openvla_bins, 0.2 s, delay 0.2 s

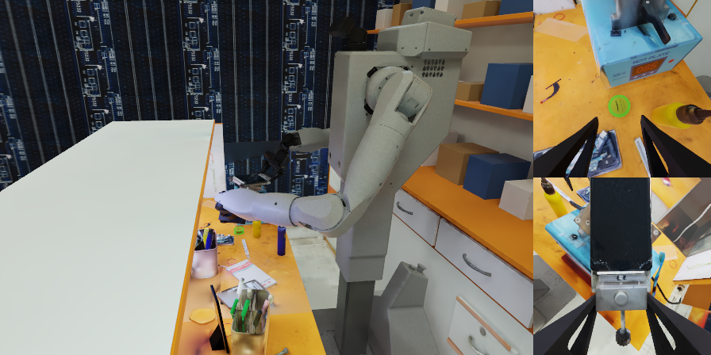R 1 -2 1712, -55 83 -5, -73 -46 51, 62. L -125 179 1474, 13 43 90, 98 7 -18, 57. Camera 752, 0 -94 -34

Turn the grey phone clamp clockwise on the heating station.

132 130 124 123 140 132 160 128 128 128 128 128 128 165
